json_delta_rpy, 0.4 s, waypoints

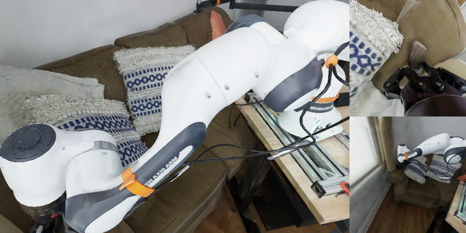R 823 208 295, 26 -7 -96, 25 97 0, 47. Camera 557 460 844, -13 -74 -66, -98 17 0

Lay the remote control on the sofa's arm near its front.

{"arm": {"position": {"x": 0.0, "y": -1.5, "z": 3.3}, "rotation": {"roll": 0.0, "pitch": 0.2, "yaw": 0.0}, "grip": 0.08}}
